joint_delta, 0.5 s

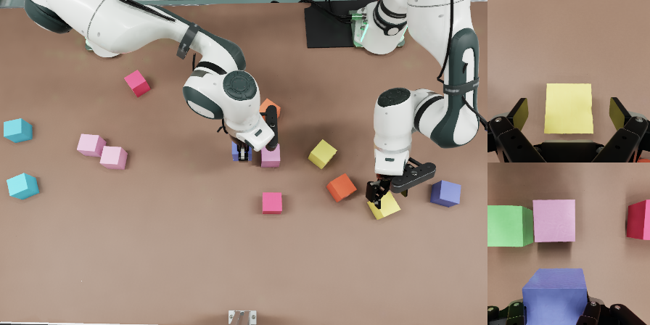R joints 19 50 40 -78 -34 116 -27, 494 10 118, 1 -1 -100, 100 2 1, 53. L joints -47 32 42 -125 55 179 -93, 650 450 87, 53 23 -81, 41 -91 1, 88. Camera 855 42 1027, -33 -3 -94, -1 100 -3

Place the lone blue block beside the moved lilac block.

R534577466538476545511460 L469618540532494575436500
